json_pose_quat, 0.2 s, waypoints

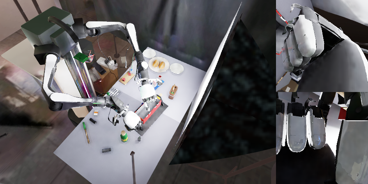R 536 -154 74, 11 46 -88, -98 18 -3, 18, tips 34 91 71, 35 46 75, 22 74 4, 40 70 -7, 51 71 -24. L 552 15 129, -17 -32 -93, 61 -78 15, 92, tips 28 -127 86, 30 -8 90, 20 -70 21, 33 -71 6, 48 -69 -7. Camera 799 -554 1161, -28 49 -83, 87 50 0
{"right": {"position": [0.536, -0.154, 0.074], "rotation": [0.197, -0.624, 0.742, 0.144], "gripper": 0.018, "thumb": [0.034, 0.091, 0.071], "index": [0.035, 0.046, 0.075], "middle": [0.022, 0.074, 0.004], "ring": [0.040, 0.070, -0.007], "little": [0.051, 0.071, -0.024]}, "left": {"position": [0.552, 0.015, 0.129], "rotation": [0.125, 0.933, 0.310, -0.135], "gripper": 0.092, "thumb": [0.028, -0.127, 0.086], "index": [0.030, -0.008, 0.090], "middle": [0.020, -0.070, 0.021], "ring": [0.033, -0.071, 0.006], "little": [0.048, -0.069, -0.007]}}

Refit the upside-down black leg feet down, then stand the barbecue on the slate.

{"right": {"position": [0.535, -0.152, 0.072], "rotation": [0.192, -0.625, 0.742, 0.151], "gripper": 0.000}, "left": {"position": [0.544, 0.018, 0.128], "rotation": [0.117, 0.957, 0.248, -0.099], "gripper": 0.098, "thumb": [0.028, -0.126, 0.086]}}
